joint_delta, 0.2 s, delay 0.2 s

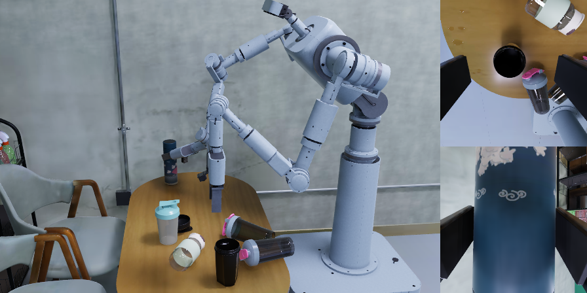R joints 17 88 -33 -59 24 91 -42, 592 -405 152, 62 -66 -42, 73 68 0, 72. L joints -155 -88 103 -114 -7 131 -16, 454 412 297, 2 2 -100, -2 -100 -2, 88. Camera 590 1770 985, -10 -93 -34, -99 11 0

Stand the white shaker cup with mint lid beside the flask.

R511501500469510527505516 L502498502499502499499499
